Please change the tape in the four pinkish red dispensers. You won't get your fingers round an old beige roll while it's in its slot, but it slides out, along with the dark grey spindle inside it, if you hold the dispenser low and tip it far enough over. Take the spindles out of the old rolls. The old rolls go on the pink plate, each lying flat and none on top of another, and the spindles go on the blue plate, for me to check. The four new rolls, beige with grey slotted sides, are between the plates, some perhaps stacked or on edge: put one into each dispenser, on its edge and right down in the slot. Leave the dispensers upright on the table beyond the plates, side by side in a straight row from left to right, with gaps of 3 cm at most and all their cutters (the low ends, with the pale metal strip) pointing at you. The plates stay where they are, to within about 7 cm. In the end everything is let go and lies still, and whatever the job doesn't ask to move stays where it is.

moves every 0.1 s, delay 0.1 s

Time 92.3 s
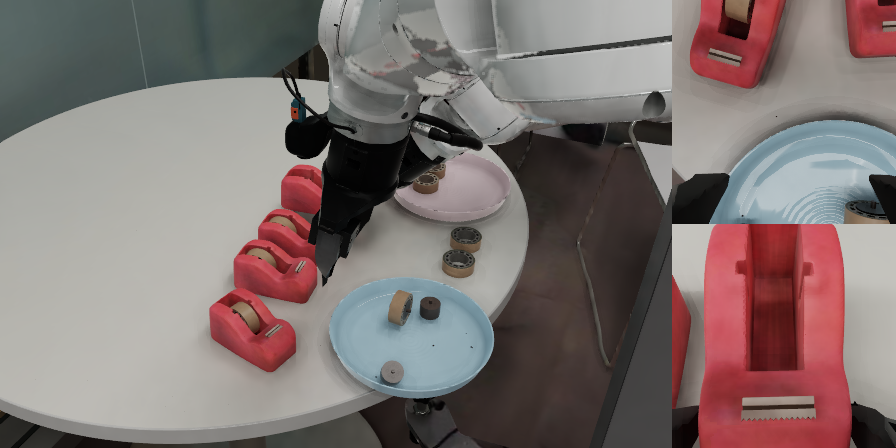C535 R498633454434571524534500594049e612593474 L503614394483598507538500592055e526518317

R497510500 L529511509e496512505
R499510499 L524508510
R500509499 L519506507
R500505499 L511504503
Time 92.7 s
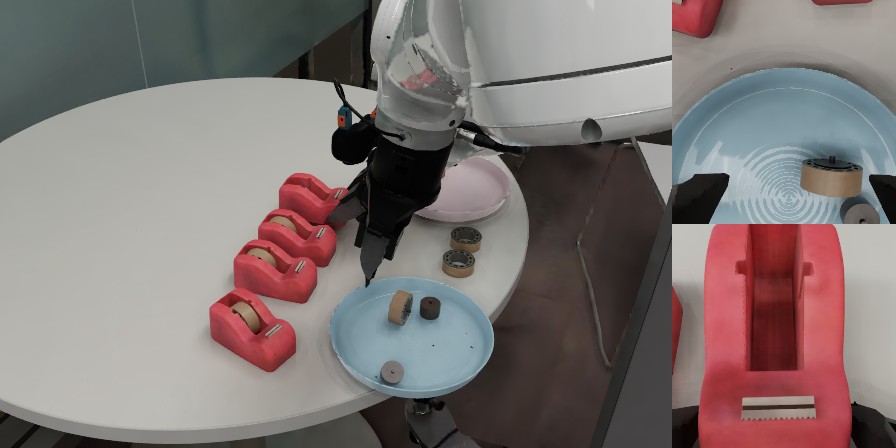C535 R497636454434571525535500594049e611594474 L513618398484598507538500592055e524521319

R500504500 L509503503
R500504500 L509503503
R501505500 L510504503
R501504500 L509504502
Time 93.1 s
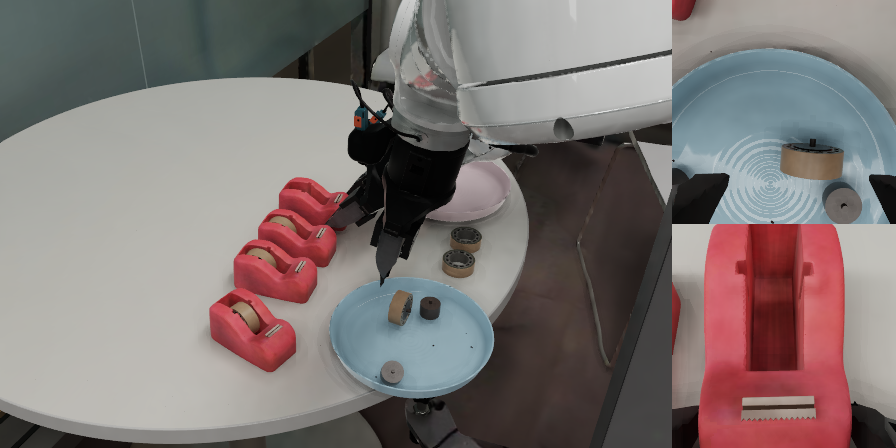C535 R497638454434570525535500594049e611594474 L516619399484598507539500592055e523522321

R501504500 L508503501
R501504500 L508503501
R501505500 L508503502
R501504500 L507503501
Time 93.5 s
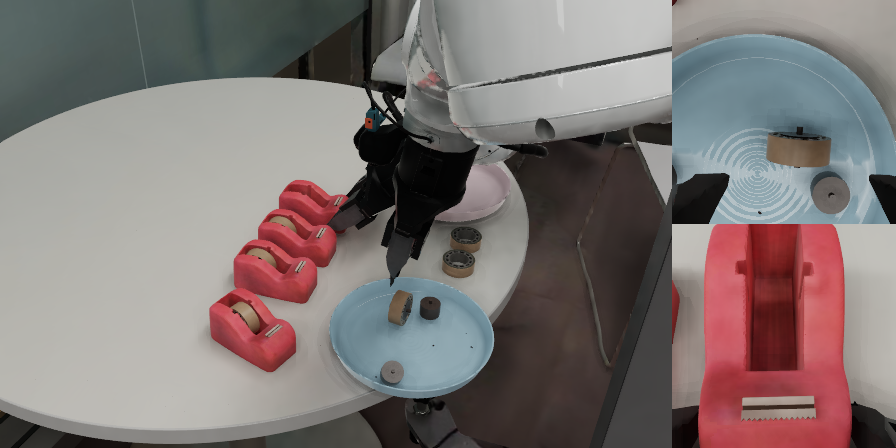C535 R497639454434570525535500594049e611594474 L519620401484598507539500592055e522522322

R501503500 L504502500
L502501499
hold
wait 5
R501501500500500500514
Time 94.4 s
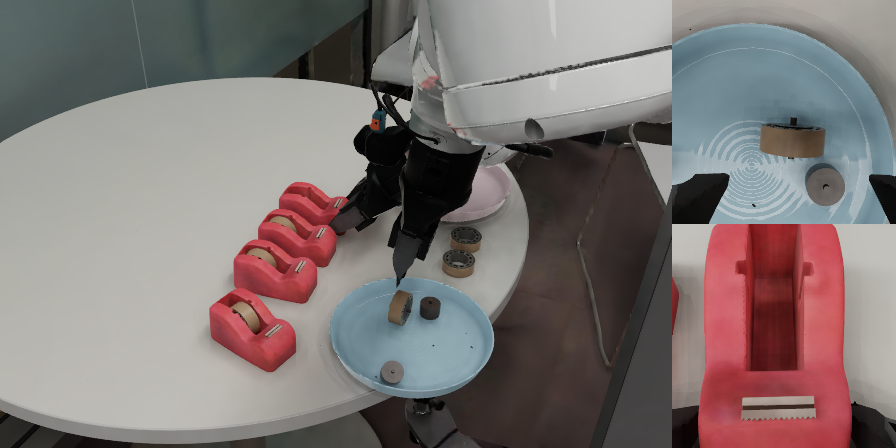C535 R497639454433570525535500594049e611594474 L520620401484599507539500592055e522523323

R500501500500500500506
R500500500
hold
hold
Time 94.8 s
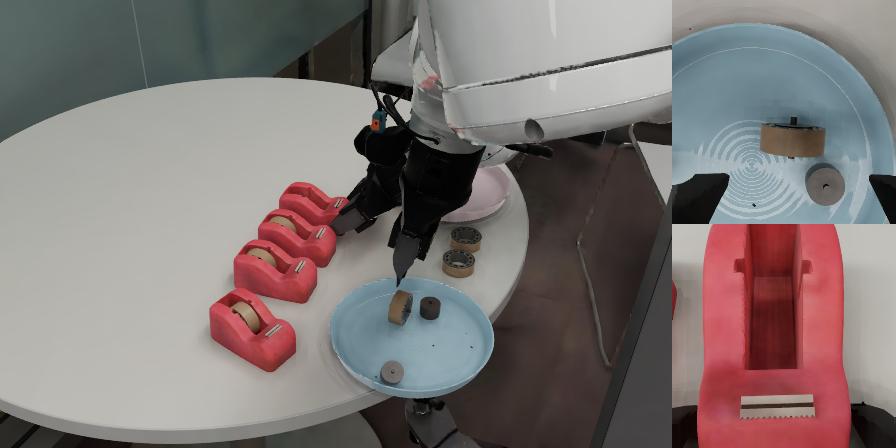C535 R497640454434571525535500594055e612594474 L520620401484599507539500592055e522523323

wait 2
R507487497
R514475495
R517469493499497500500
R517468493499494499500
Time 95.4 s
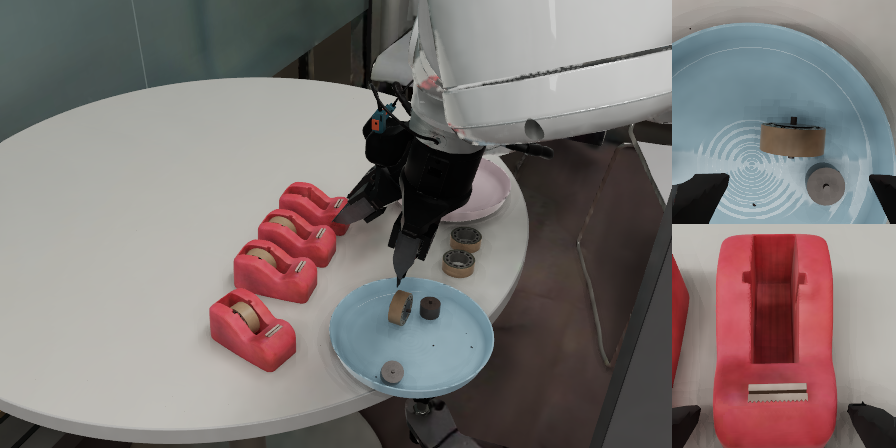C535 R501633452434571524534500594055e614594475 L520620400484599507539500592055e522523323

R510478497500496500500
R511490496500491499500
R517498494500485496500
R518498494499483496500
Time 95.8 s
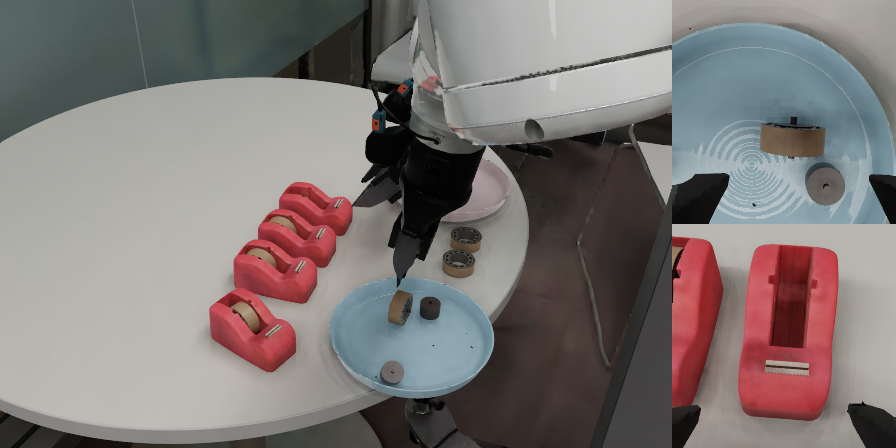C535 R508627449434574513518499598055e618590482 L520620400484599507539500592055e522523323

R517499493499482497500
R518499494499482498500e506473541
R518499493499482498500e503469542
R516498494500482499500 L499505500500501501500
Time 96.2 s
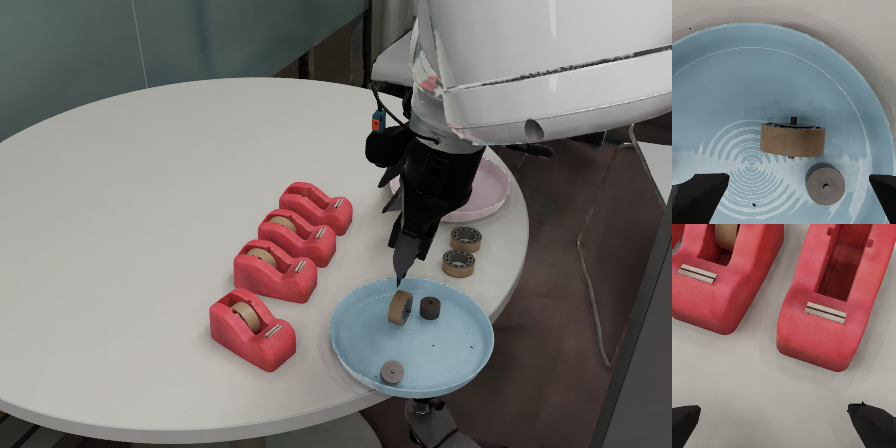C535 R515627446436576496495501600055e622582494 L520620400484599507539500592055e522523323

R517499493500482500500 L499509500500502501500
R518500493499482500500 L500512500
R518500493499482500500 L499512501500502499500
R517499494499482502500e503468523 L499511501500503499500
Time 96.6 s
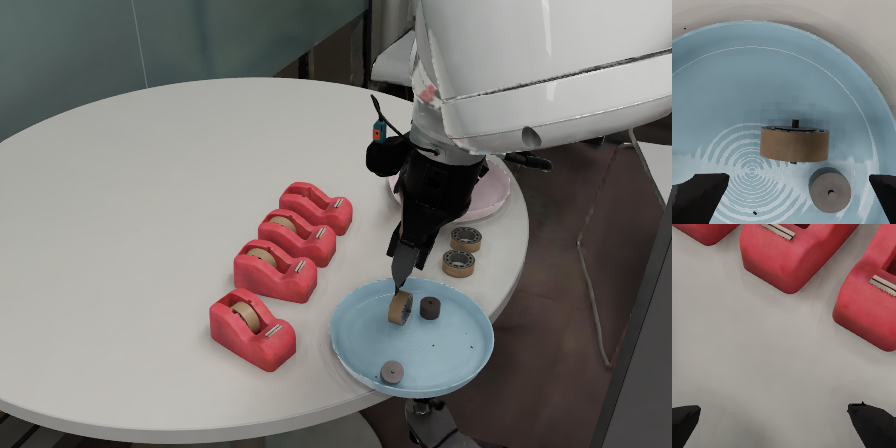C535 R523627443441576475465503594055e625568508 L520624401484599507541500591055e522524324

R517500494498482502500e503470519 L498511501
R518501494499482502500 L498513501500502500500
R517501495499483502500 L498515501
R518502495498483503500 L498516500500502500500
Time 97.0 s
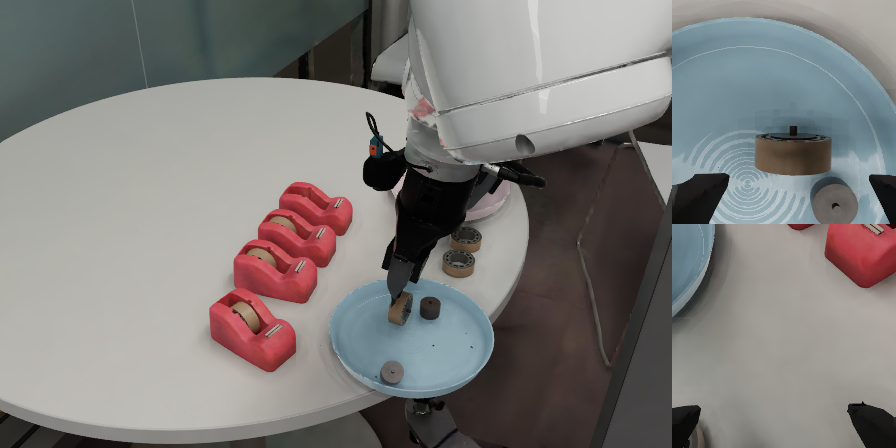C535 R531627439447573457440504580055e627558514 L519629401485599507544500590055e521527325

R517502496498483504500 L498516500
R511503499499490502500 L499510500e501508500
R508501499499492502500 L499508501e501508500
R510500496498490503500 L498508501
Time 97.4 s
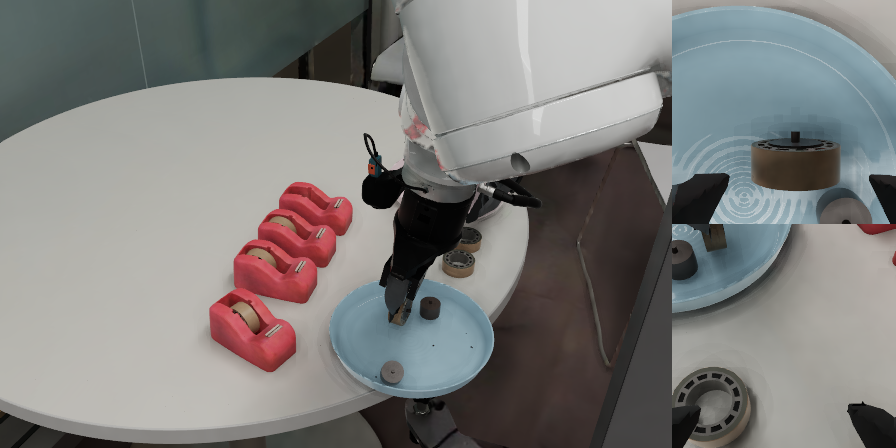C535 R536627437453569445426503567055e628553516 L519634401485599508545500589055e521529326

R510502498498490503500 L498508501
R506502500499494501500 L499505501
R504502501500496501500 L498504501
R505500498499495502500 L498505501
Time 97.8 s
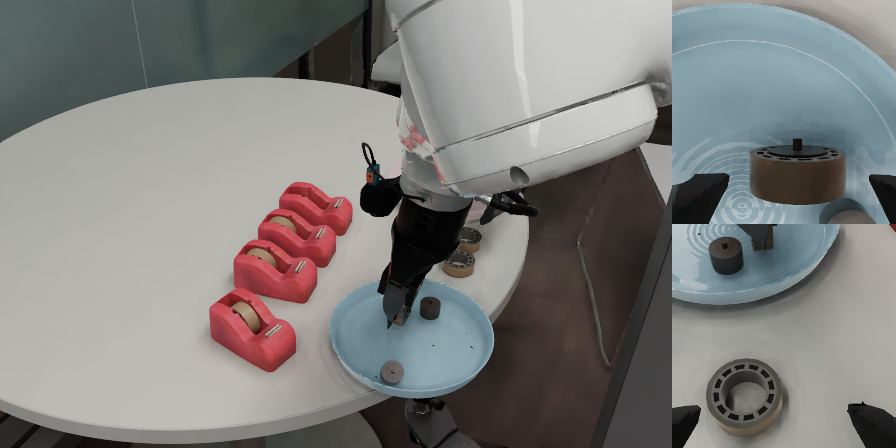C535 R539627436457567439419502559055e629551517 L518636401485599508545500589055e521531327

R507501498499494502500 L499505501
R507501499499494502500 L499505501
R506501499499494502500 L499506501
R504501500499496501500 L499504501
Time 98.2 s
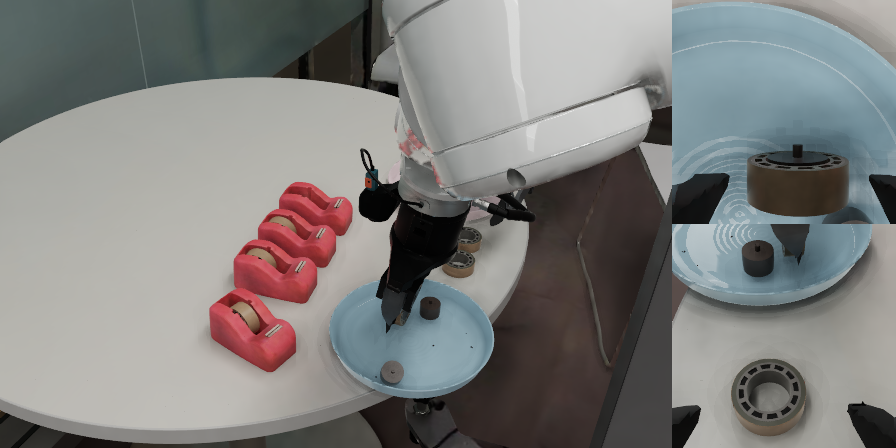C535 R542627434461564434414500551055e629550517 L518638401485599508545500589055e520532327

L499502500
hold
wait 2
R497511496
R494521491
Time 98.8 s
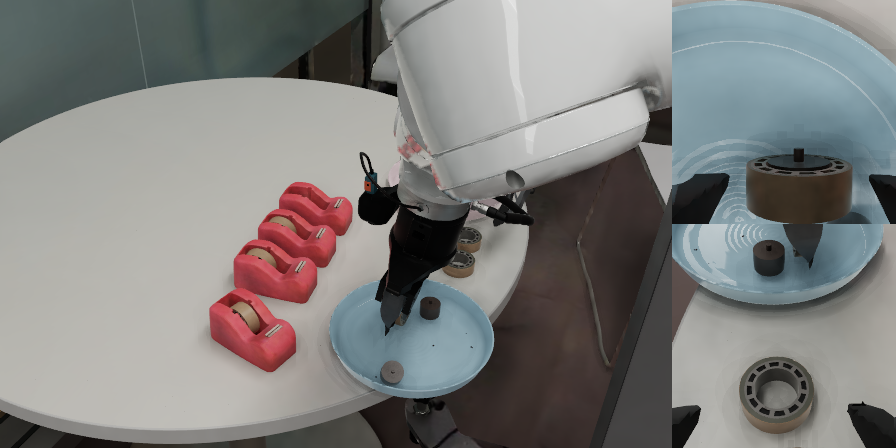C535 R542629434462564434413500550055e628552517 L518639401485599508545500589055e520532328

R496515491
R496513493
R495514492
R496514492
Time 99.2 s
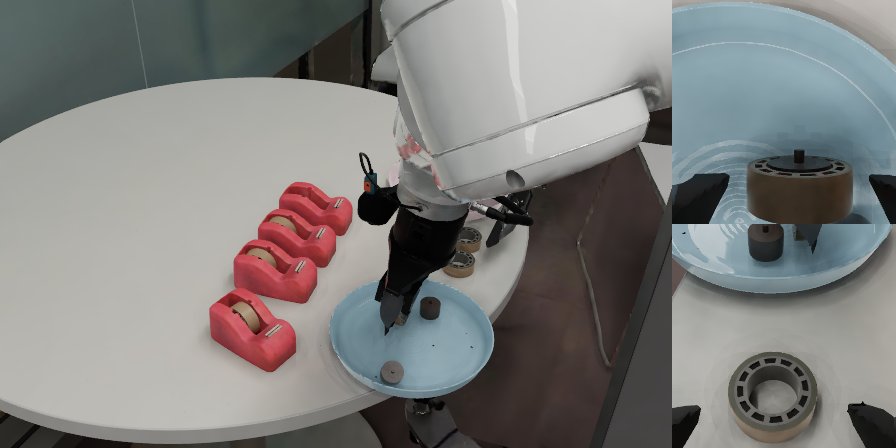C535 R540635431462564433413500550055e626557514 L518639401485599508545500589055e520532328

R497510495
R497508495
R497507495
R498506495
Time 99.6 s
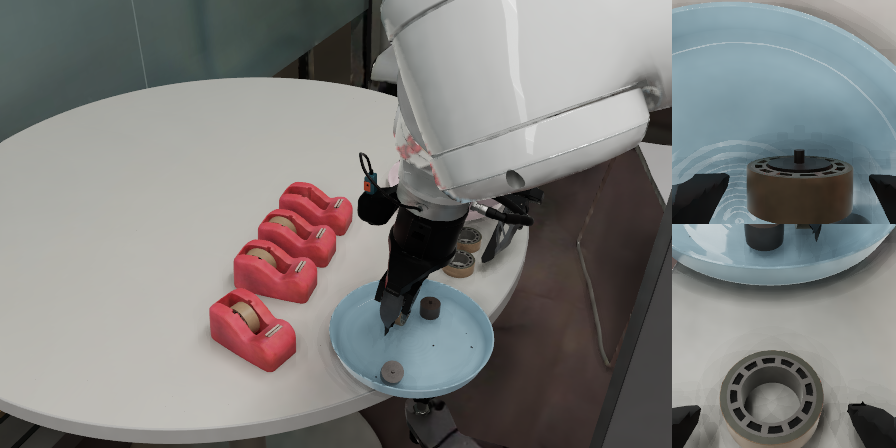C535 R539638429462564433413500550055e624561513 L518639401485599508545500589055e520532328

R497506495
R497506495
R497506495
R498504497
